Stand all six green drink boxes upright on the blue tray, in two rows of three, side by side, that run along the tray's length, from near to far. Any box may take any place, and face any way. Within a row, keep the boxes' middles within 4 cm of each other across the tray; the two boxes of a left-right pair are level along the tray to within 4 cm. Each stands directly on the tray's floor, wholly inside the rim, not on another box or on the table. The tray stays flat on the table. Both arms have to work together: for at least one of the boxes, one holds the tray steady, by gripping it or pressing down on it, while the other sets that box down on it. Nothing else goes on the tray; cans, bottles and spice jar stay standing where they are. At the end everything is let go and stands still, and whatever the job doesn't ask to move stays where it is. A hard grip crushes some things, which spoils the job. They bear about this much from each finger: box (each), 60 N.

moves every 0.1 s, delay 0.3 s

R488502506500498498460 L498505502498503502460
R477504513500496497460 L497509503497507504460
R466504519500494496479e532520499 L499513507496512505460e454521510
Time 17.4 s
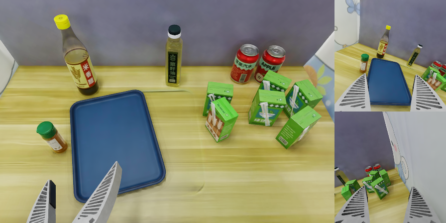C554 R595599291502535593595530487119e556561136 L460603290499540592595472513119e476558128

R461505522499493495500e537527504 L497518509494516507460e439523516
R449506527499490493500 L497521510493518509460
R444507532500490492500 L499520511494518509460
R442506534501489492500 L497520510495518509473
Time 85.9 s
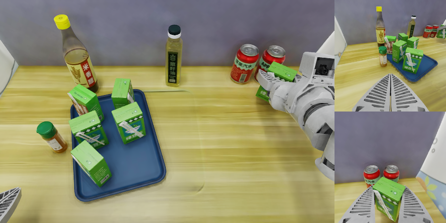C554 R570616363509549587599502488077e563597211 L425619287528554579594502465000e432558140

R490500495500498500500
R479500489500496500500
R459503478499491499500
R448504471499489499500
R443504468500487500500
R444504468500487500500
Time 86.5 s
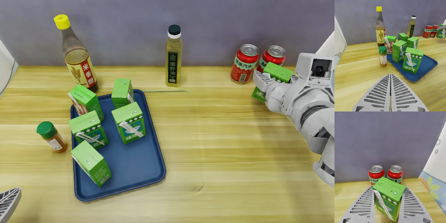C554 R561615359505549587600502494077e564598208 L425619287528554579594502465000e432558140

R444504468499487500500
R442503468499487500500
R442504468500487500500
R443504468500487500500
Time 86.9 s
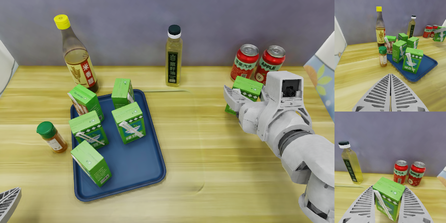C554 R539615347489549587599501511077e565599199 L425619287528554579594502465000e432558140

R444503468500488500500
R444502469500488500500
R444501469500488500500
R444501470500487500500
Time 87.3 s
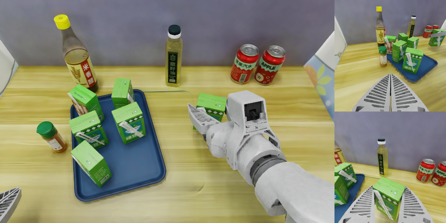C554 R515616334474549583596502529077e567599194 L425619287528554579594502465000e432558140

R443501470500487500500
R444501470500487499500
R453504475500490499500
R464507482500492500500
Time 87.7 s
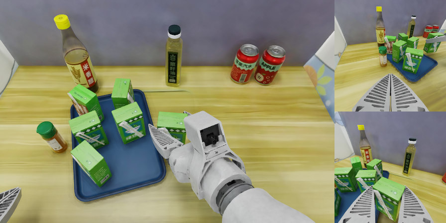C554 R492616322460549577589502545077e567599192 L425619287528554579594502465000e432558140

R479512490500495500500
R489516495
R494514497
R496510497
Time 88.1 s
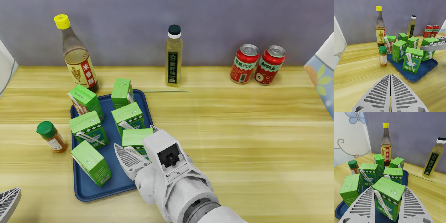C554 R478619315452550572584501555077e567599192 L425619287528554579594502465000e432558140

R497505497
R497503497
R497501497
R497501497
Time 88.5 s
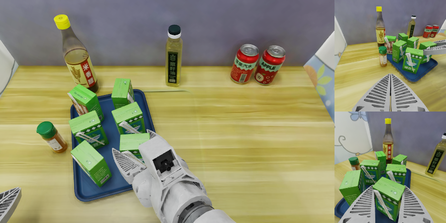C554 R477623315452550572584501555077e568599192 L425619287528554579594502465000e432558140

R497501497
R497501497
R499501498
hold
hold
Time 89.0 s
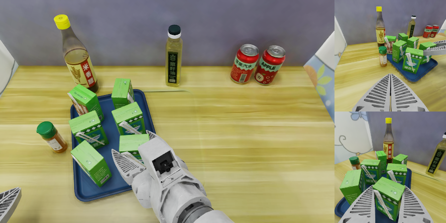C554 R477623314451550572583501555077e568599192 L425619287528554579594502465000e432558140

hold
R500500499500500500520
R500500499500500500520
R500500500500500500514
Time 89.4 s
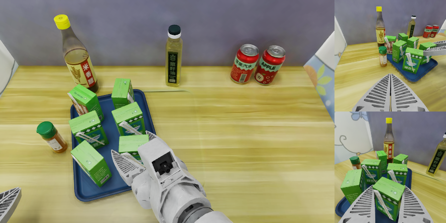C554 R476623314451549572583501555077e568599191 L425619287528554579594502465000e432558140

hold
hold
hold
hold
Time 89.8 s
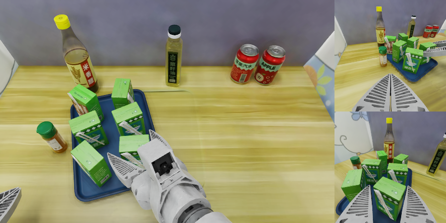C554 R476623314451549572583501556095e569599191 L425619287528554579594502465000e432558140

R504492494502500502500
R509484487504500503500
R516474475507500504500
R521467468509500506500
R519475473507500505500
R514485480504500503500
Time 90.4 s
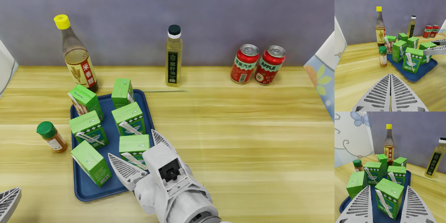C554 R480614308449541575583501556095e576599184 L425619287528554579594502465000e432558140

R508493490
R503498496
hold
hold
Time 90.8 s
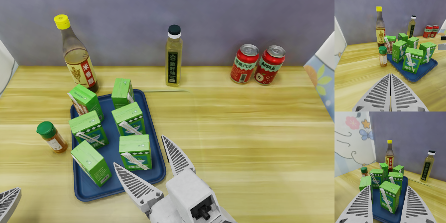C554 R484608301447534577583502556095e584598176 L425619287528554579594502465000e432558140

hold
hold
hold
hold
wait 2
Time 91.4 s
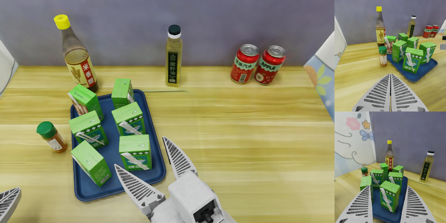C554 R485608301447534577583502556095e585598176 L425619287528554579594502465000e432558140

hold
hold
hold
hold
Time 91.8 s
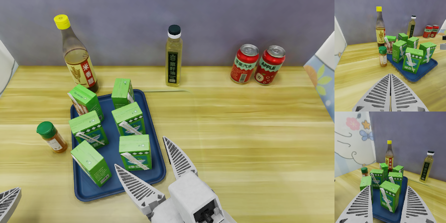C554 R485607301447534578583502556095e585598176 L425619287528554579594502465000e432558140

hold
hold
hold
hold
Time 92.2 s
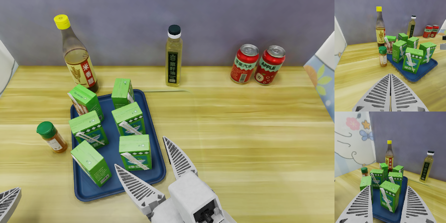C554 R485608301447534578583502556095e585598176 L425619287528554579594502465000e432558140

done
